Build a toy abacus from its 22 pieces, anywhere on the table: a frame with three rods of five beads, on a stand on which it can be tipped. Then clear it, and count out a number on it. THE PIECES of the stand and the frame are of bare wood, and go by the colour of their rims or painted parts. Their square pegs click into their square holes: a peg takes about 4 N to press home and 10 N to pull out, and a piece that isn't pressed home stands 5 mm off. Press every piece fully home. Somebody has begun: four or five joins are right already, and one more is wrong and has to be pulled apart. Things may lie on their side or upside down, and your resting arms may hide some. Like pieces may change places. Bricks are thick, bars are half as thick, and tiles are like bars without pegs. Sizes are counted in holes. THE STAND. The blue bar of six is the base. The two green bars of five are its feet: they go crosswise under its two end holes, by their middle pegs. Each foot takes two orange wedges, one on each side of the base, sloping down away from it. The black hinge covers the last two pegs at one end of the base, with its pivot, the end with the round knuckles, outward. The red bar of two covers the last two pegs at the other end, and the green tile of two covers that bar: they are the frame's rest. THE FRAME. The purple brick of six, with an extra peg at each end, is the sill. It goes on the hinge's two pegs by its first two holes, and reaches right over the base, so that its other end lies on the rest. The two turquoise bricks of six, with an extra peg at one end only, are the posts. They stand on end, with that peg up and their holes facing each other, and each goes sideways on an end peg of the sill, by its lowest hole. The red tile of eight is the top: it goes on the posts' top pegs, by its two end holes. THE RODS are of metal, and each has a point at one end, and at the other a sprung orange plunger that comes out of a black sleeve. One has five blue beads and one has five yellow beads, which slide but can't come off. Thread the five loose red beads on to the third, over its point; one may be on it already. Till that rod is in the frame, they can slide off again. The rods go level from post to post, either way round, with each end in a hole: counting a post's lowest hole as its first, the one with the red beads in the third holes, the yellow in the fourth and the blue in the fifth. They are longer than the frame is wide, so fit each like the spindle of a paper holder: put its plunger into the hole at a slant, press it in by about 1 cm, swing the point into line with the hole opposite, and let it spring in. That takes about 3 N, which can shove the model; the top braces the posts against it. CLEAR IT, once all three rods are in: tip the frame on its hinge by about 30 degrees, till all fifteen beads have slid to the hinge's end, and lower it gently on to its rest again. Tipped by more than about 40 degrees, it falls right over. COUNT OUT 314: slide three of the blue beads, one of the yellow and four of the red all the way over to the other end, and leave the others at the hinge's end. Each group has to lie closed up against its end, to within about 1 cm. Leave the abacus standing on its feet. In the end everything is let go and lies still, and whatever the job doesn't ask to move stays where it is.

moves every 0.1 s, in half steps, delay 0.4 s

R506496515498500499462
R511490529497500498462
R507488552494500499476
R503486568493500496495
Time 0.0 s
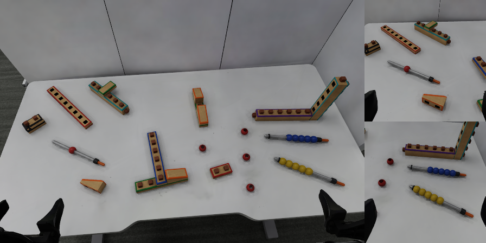C557 R579621282503550586600490502100 L424620279499549587600500501100

R498492586492498498500
R493498597490498497500
R489514604487502495500
R498510572492500498500
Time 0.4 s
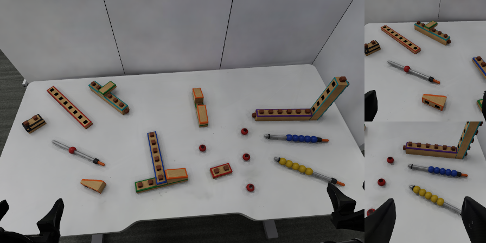C557 R579621286502554584599490504062 L424620279499549587600500501100

R498520572488496500500
R493540574483492502500
R488560587477490501500
R485560588475494500500
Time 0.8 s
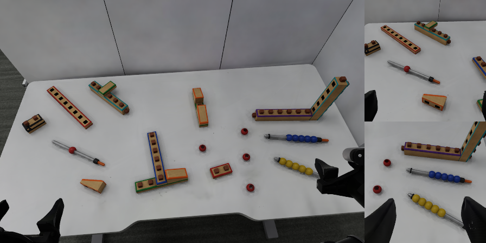C557 R578623300504561579599488505062 L424620279499549587600500501100

R485558588475496500500
R474538595478498502500
R464524604483498502500
R450512614486498504500
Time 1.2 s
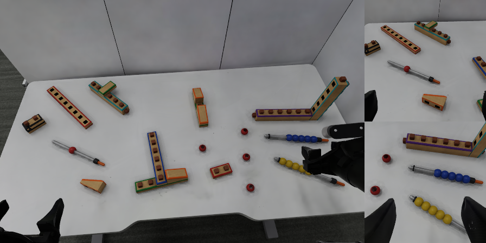C557 R577632312500571570599490510062 L424620279499549587600500501100

R440508618489498503500
R426506619491500504500
R418508617493500505500
R408514611494502503500
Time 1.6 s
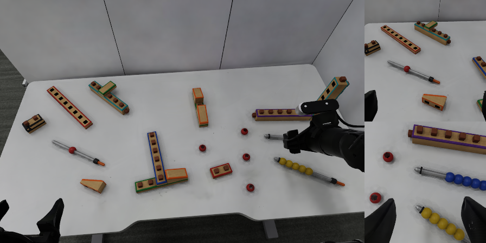C557 R572640327498581558599493513062 L424620279499549587600500501100

R402518605494502503500
R393526596494502503500
R390532589495502502500
R385544578495504502500
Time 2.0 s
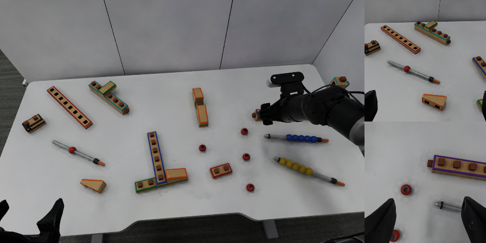C557 R559641347495584554599496515062 L424620279499549587600500501100

R382552571
R391558555
R399560544497504501500
R418558532
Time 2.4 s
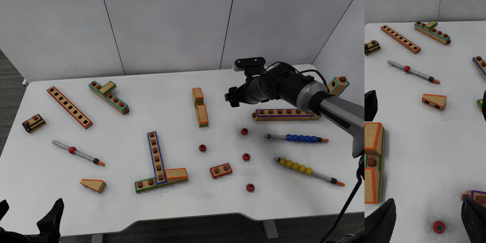C557 R540646363493586551599499515062 L424620279499549587600500501100

R432554526
R459552516
R482550508
R497532505
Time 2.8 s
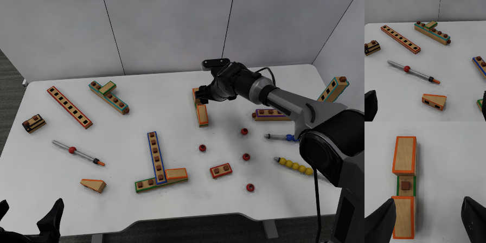C557 R521656372493586550599500514062 L424620279499549587600500501100

R501514507
R503504504
R503502504
R503502502
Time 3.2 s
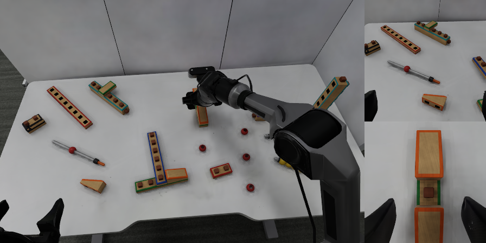C557 R513665373493587549599500513062 L424620279499549587600500501100

R503502502
R503502502
hold
hold
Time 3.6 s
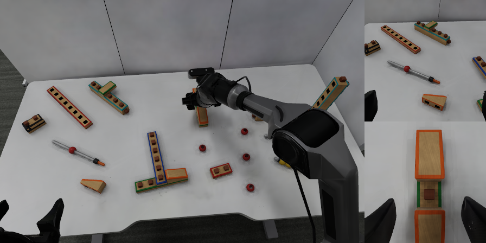C557 R513666374493587549599500513062 L424620279499549587600500501100

R505518503
R509536505
R509552505500502500500
R510558506
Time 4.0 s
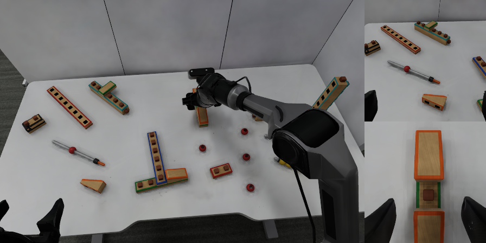C557 R513666374494587550599500513062 L424620279499549587600500501100

R509550505
R508542507
R506524506
R504512505
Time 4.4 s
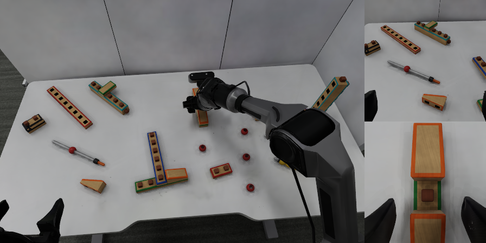C557 R514672374494587550599500513062 L424620279499549587600500501100

R505504503500502500460
R505500503500502500460
R505500503500502500460
R506500501500502500470
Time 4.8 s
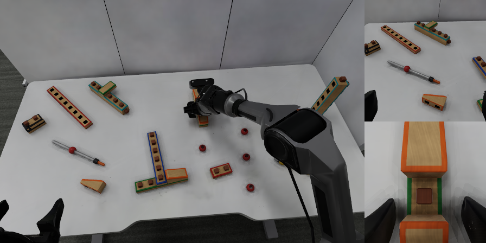C557 R514678374494587550599500513062 L424620279499549587600500501100

R504500500500502500470
R504502500500502500470
R503500502
hold
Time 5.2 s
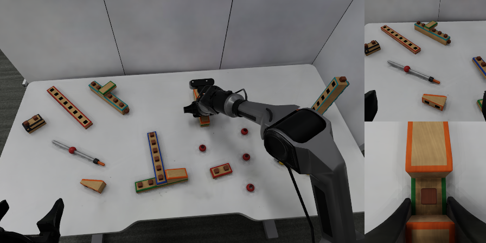C557 R514678374494586550599500513031 L424620279499549587600500501100

hold
hold
R503478502
R503456502
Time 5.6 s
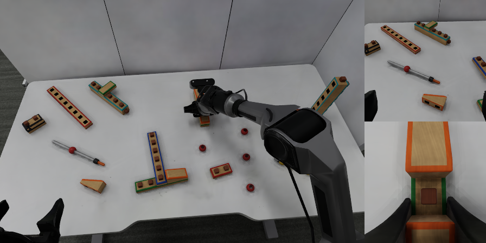C557 R514678375494586550599500512031 L424620279499549587600500501100

R485436489498490499490
R461418476499478502490
R427428459501456503490
R403446443500440504490
R395470434501434503490
R396482432503434504490
R410498444506444506490
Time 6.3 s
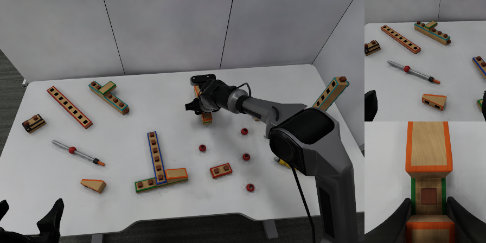C557 R514672373493588548598498517031 L424620279499549587600500501100

R423506454508452507490
R444514473508470507490
R462524486506484506490
R474522492503494506490
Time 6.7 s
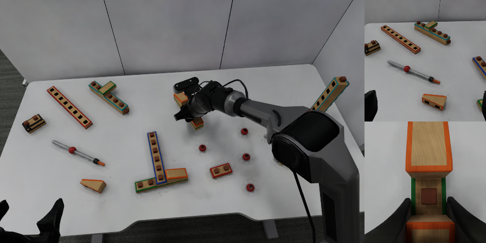C557 R501669363478589541587499549031 L424620279499549587600500501100

R481518496502496505490
R481510496
R482504499
R484502500
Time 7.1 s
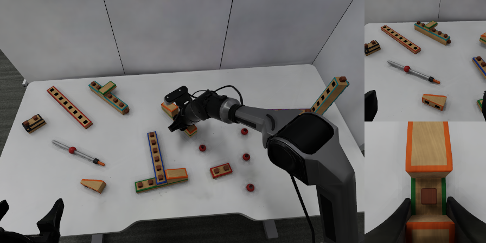C557 R495674359470587539578499563031 L424620279499549587600500501100

R484502500
R484502500
R485502498
R488500498
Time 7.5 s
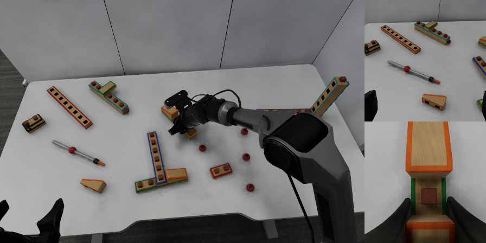C557 R495677359470587538577499563031 L424620279499549587600500501100

R489500496
R489500496
R489500496
R489500496
